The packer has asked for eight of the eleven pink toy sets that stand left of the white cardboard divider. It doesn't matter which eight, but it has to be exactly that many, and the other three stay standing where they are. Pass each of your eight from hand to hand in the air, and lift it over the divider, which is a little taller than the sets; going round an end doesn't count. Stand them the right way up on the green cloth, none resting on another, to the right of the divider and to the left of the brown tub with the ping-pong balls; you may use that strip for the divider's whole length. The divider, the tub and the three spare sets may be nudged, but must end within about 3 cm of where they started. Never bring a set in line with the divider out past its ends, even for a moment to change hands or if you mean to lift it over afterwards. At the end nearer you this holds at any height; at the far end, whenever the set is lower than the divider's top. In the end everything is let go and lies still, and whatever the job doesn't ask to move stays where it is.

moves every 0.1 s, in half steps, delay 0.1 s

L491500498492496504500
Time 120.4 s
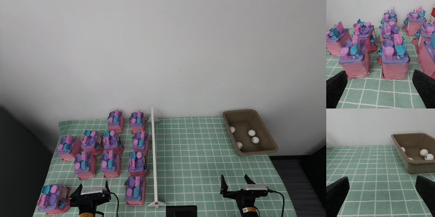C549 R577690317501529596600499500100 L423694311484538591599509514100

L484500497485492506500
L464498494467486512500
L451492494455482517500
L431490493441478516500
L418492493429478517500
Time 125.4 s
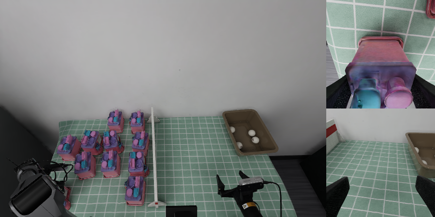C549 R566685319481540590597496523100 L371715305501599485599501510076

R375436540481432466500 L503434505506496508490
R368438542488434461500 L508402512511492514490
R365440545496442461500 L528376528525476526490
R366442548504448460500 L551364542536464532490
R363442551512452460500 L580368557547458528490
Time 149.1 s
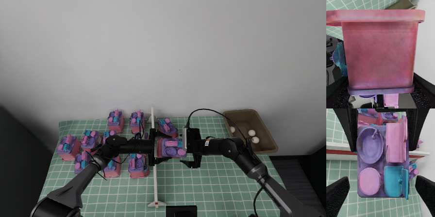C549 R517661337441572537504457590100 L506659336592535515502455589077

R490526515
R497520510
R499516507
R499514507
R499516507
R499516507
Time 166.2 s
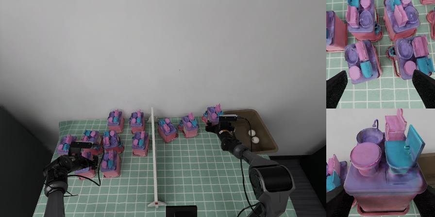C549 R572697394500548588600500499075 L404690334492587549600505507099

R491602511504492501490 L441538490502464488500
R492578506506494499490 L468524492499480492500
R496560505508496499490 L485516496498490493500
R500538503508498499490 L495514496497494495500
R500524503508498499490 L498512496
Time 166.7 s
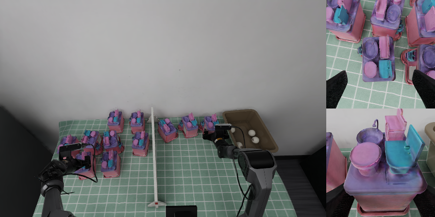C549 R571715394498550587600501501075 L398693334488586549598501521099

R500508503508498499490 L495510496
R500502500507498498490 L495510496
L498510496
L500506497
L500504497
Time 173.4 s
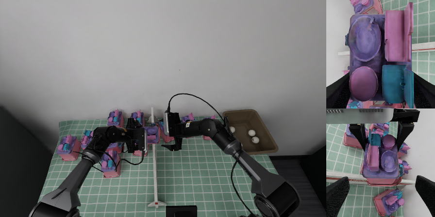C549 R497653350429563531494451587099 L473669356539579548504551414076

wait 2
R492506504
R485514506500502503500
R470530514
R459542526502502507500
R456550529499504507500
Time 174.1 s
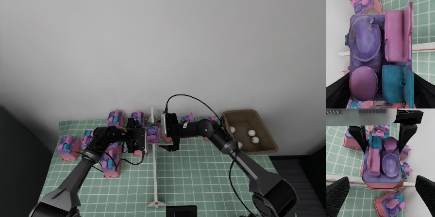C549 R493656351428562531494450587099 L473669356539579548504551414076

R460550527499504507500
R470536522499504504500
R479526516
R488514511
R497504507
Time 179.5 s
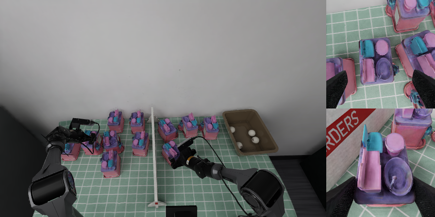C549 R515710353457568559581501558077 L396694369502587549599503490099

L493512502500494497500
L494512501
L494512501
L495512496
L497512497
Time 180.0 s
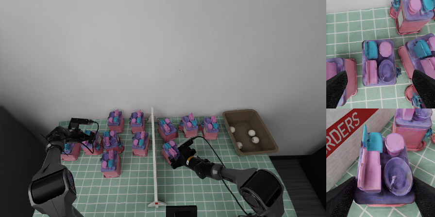C549 R514710353456567560581501559077 L395694370501587550600503492099

L498508499
L500506497
L500504497
hold
hold
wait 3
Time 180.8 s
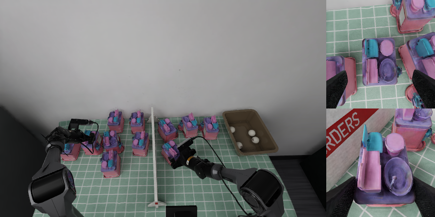C549 R514710353456567560581500559077 L395695369502587549600502493099

R500500500500500500524 L501512506
R500500500500500500524 L501524508500498500500
R500500500500500500517 L500550516498496499500
L499568520
R500504497 L504572521
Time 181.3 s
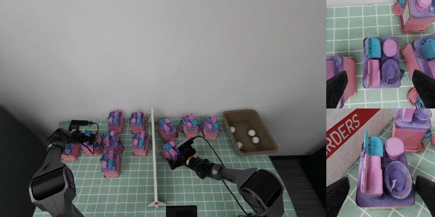C549 R514709353456566560581500559099 L394700370501587549600502496099

R500504497 L506568521
R500504497 L508550519
L507536516
L508518512
L508508506
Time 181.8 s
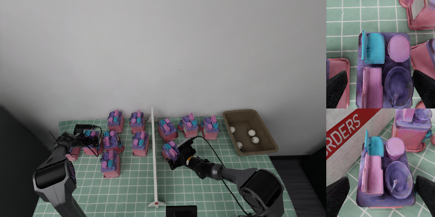C549 R514709353455566560581500559099 L393712373500588548600501498099

L509502505
L509500502
L509502502
L509502502
L509500502
L506500502
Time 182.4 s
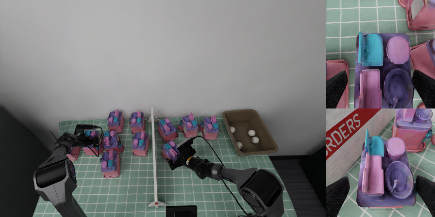C549 R514709353455566560580500559099 L394712374501588548600501496099

hold
hold
hold
hold
R506488492 L500500500500498500461
R511476486 L500500500500498500461
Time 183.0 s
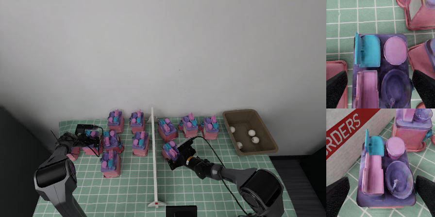C549 R514709353456567560581500559099 L395712374501588548600501496092

R523448472 L500500500500500500476
R529422462500498503500 L498500499500500500485
R518402468505484494500 L498486499502500501485
R506394479508472484500 L498470499502500501485
R486388499514454473500 L497434497503500505490
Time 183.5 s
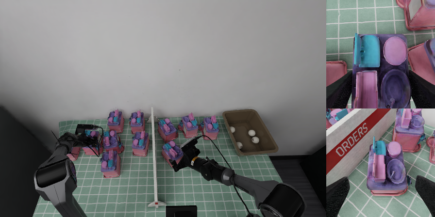C549 R517696346454568557576498565099 L395712374501588548600501496077

R471382513520442470500 L497400497506502508490
R459384518521432474500 L498358496515510520490
R456388519523426475500 L502332494524516530490
R455396517528418479500 L520334488526526534490
R455404515530414483500 L535344485525532536490
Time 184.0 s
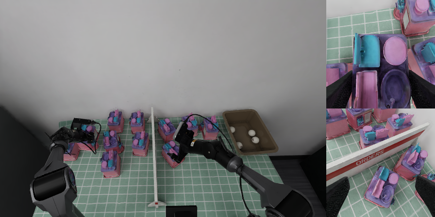C549 R509673351443570542536475590099 L395690372494583555598514490077

R460416511532420490500 L565370481519540534490
R465422508532428495500 L587388478516546531490
R475442505527446499500 L614412474511554524490
R482456503520460501500 L632434471506558521490
R492474501512478502500 L647456468502562517490
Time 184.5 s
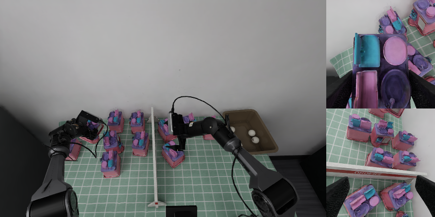C549 R501659353429566525491456589099 L413671369499577564585535460077

R499486502504490501500 L655466469501562514490
R503490503 L656474467502562510490
R502492504 L656478464504562508490
R502492504 L655480461505564507490
R502492504 L657480460506564505490
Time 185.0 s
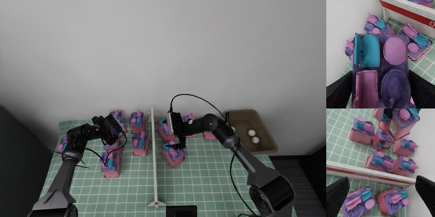C549 R501659353428566523486454588099 L445668363521578559555540427077

R503492503 L655478459510562503490
R502494501 L653476457512562502490
L634476462513554500490
L619474468511546499490
L587478478510532498490
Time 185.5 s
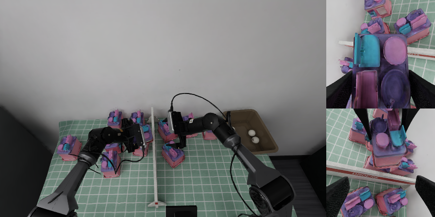C549 R501658353428565523487454588099 L474667355542577549520545413077

L563480486508522496490
L534482497507512498490
L517480504505506497490
L508480506505502497490
L506480505505500497490
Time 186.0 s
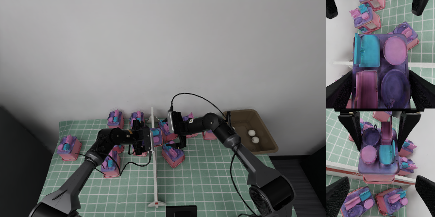C549 R501658353428565523487454588099 L482667353546576545511546412077

L505482504504500495490
L505482504504500495490
L505484504
L502488504
L500492503
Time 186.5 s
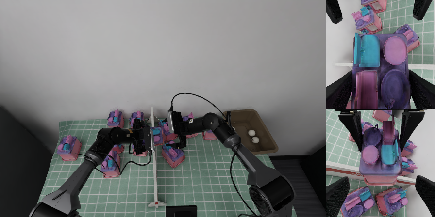C549 R501658353428565523487454588099 L482666353548575546511547412077

hold
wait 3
R492508504
R484516507
R469532513500500503500
R454544522502500507500
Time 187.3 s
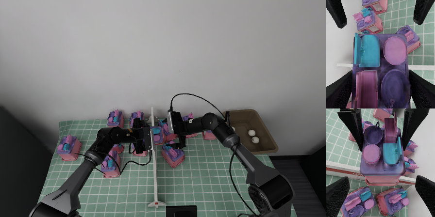C549 R500660354428566522487456589099 L483665353548575546511547412077

R450548524503500505500
R454550522502500504500
R466540516
R474530513
R485518506
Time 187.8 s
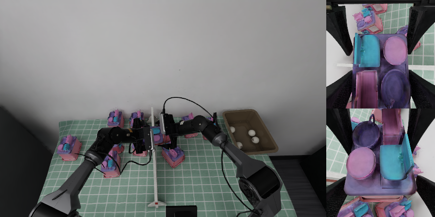C549 R492668358426563522489456589099 L483665353548575546511547412077

R492510504
R494504501
R497504500
R497504500
R497504500
R497504500
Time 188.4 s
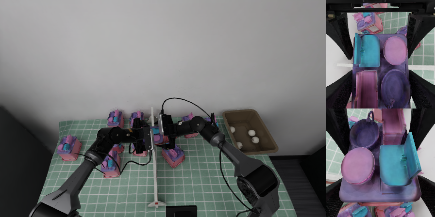C549 R491669358426563523489455589099 L483665353548575546511547412077

hold
hold
hold
R500502500500500500461
R500500500500500500461
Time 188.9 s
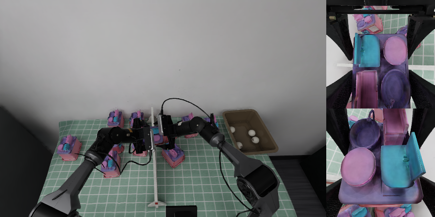C549 R491669358426563523489455588093 L483665353548575546511547412077

R500500500500500500475
R502498501502502501487 L500502497
R502498501502502501487 L500502497
R502500501500502500487 L500502497
L501502496
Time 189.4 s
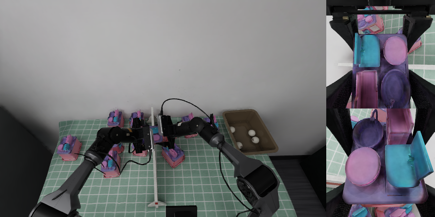C549 R490669358426563523489454588075 L482665354548574547511548413077

L501502496
L503502497
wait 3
L501502498500500500524
L501502498500500500524
L501502498500500500517
R499492502 L498504499
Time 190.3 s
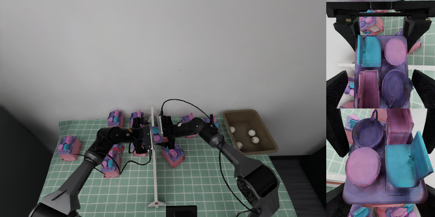C549 R491670358426564523489455589075 L483664353548574547512548413099

R499492502 L497504500
R499492502 L499504502
R497492500 L499504502
R512492502 L495492493
R529494503 L491478485
R562498506496508502490 L486452470
R589500508490518502490 L478434457
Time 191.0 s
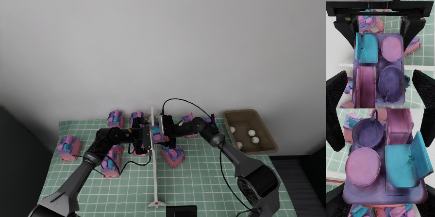C549 R493670359427564524490455589075 L482663352548574547512548413099

R606512512477548502490 L467438458493494502500
R614522515469574503490 L459452464489488501500
R613532520467592509490 L441492480476468501500
R616538525470598512490 L427524492466454501500
R613542525478596518490 L409556504454432499500
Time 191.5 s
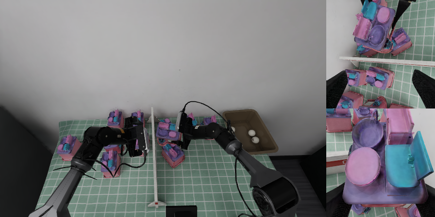C549 R514673361439568541529470591075 L476654345545577545520541411099

R612542524484594520490 L397578509448418497500
R607550520490586522490 L390598511444408496500
R604556518494582523490 L386608513443404497500
R596572509496570520490 L386614513444402499500
R588584502498560519490 L386614510447402498500
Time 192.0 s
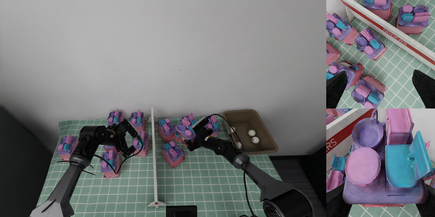C549 R537687364467569564584490554075 L455670347521591536575509434099

R574594501500544516490 L386612507450400501500
R560598502500534516490 L387608503453400503500
R537572505501520511490 L420574500468432505500
R520568504501510511490 L431564496475442505500
R512570504502502507490 L431562496477446507500
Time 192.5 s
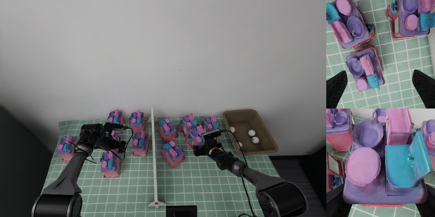C549 R549704364478568570595499531075 L437688348504598518599498486099

R507572503 L438556496479450506500
R504568501 L447548498483460505500
R502548501 L466530498489478504500
R502534501 L478518498495488503500
R503520500 L486512499496496505500
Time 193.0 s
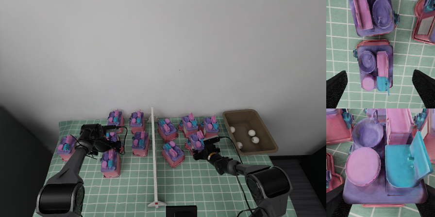C549 R549716364476568570595502530075 L430695348500600510599499511099

R503510500 L487510500
R504506498 L489508501
R504506498 L489508501
R504506498 L492506501
R504506498 L494504501
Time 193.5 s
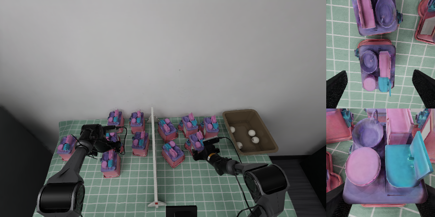C549 R549717365476567570595501531075 L429696347498600509599501511099

R504504498 L496502502
R504502498
hold
hold
hold
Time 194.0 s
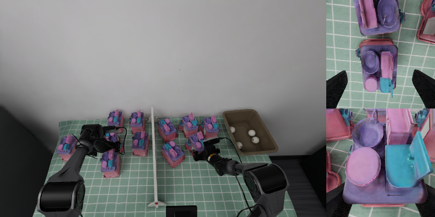C549 R550717364477567570595501531075 L429696347498600508599502511099

hold
R500500500500498500526 L499510502496500499500
R498500499498498499526 L499522502490500497500
R498500499498498499518 L499546502486502499500
R498502496 L498564499483504499500
R500502497 L501570498488504498500
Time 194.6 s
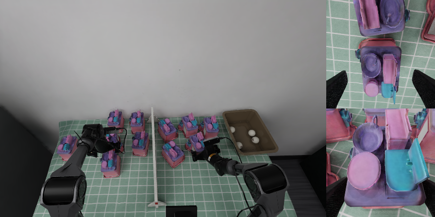C549 R550717365476566571595501531099 L428703348498600501599502512099

R500502497 L501568498494502498500
L503554497
L503540497
L504522498
L505510497
